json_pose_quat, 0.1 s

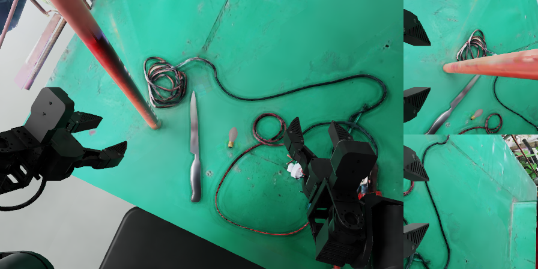R 449 -84 152, 74 30 -60, 34 -94 -6, 66. L 264 271 157, 48 -20 -85, -33 -94 3, 65. Camera 204 45 870, 19 9 -98, 42 -91 0
{"right": {"position": [0.449, -0.084, 0.152], "rotation": [0.102, -0.883, -0.141, -0.435], "gripper": 0.066}, "left": {"position": [0.264, 0.271, 0.157], "rotation": [0.062, 0.949, -0.156, 0.266], "gripper": 0.065}}

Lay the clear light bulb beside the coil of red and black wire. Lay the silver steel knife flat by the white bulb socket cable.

{"right": {"position": [0.444, -0.062, 0.142], "rotation": [0.107, -0.901, -0.143, -0.396], "gripper": 0.059}, "left": {"position": [0.262, 0.244, 0.145], "rotation": [0.058, 0.962, -0.130, 0.233], "gripper": 0.060}}
